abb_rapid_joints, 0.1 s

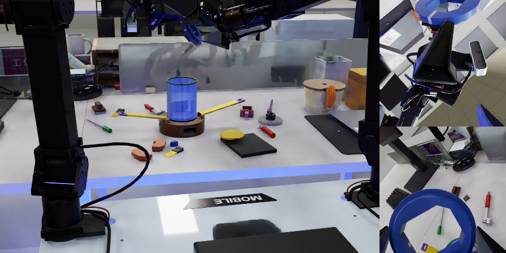R joints 26 94 75 3 -22 30, 433 -17 255, 61 74 -29, 49 -64 -59, 80. L joints -20 84 87 -30 49 -111, 347 44 333, 27 -91 -31, 76 0 65, 87. Camera -726 238 437, 92 -19 -35, -20 -98 1
T_ROB_R: MoveAbsJ [25.7,93.6,74.7,2.9,-22.5,30.1], vmax, fine, tool0;
T_ROB_R: g_MoveTo 80.4;
T_ROB_L: MoveAbsJ [-20.3,84.4,87.3,-29.8,48.9,-111.3], vmax, fine, tool0;
T_ROB_L: g_MoveTo 86.7;

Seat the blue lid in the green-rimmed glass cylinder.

T_ROB_R: MoveAbsJ [28.0,83.9,63.9,17.4,-27.7,40.0], vmax, fine, tool0;
T_ROB_R: g_MoveTo 39.9;
T_ROB_L: g_MoveTo 87.6;
